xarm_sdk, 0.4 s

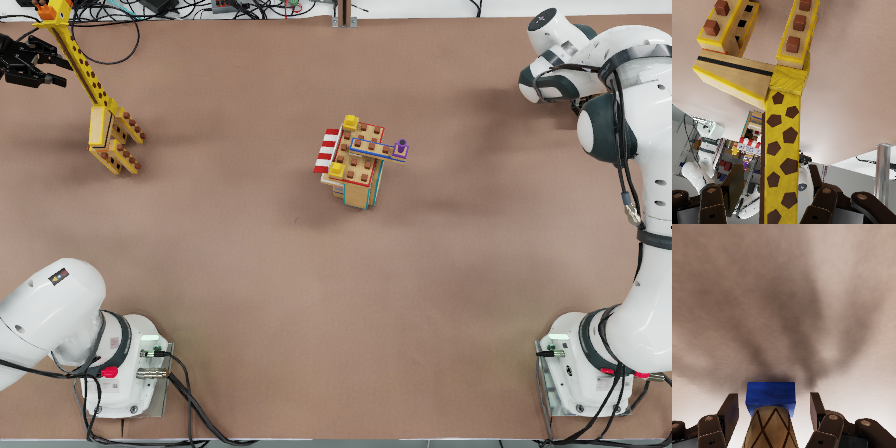R 645 -686 17, -19 -68 -71, 96 -27 0, 63. L 581 653 251, -9 -88 -47, 97 2 -23, 57. Camera -89 23 1038, 35 1 -94, 0 -100 -1
right.set_servo_cartesian([645.3, -686.4, 16.8, 179.7, 44.8, 74.2])
right.set_gripper_position(600)
left.set_servo_cartesian([580.6, 653.4, 251.0, -153.5, 58.4, 114.3])
left.set_gripper_position(544)

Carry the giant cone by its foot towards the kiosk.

right.set_servo_cartesian([643.1, -684.4, 20.6, 179.7, 44.7, 74.2])
right.set_gripper_position(507)
left.set_servo_cartesian([580.6, 653.5, 251.0, -153.5, 58.3, 114.3])
left.set_gripper_position(541)
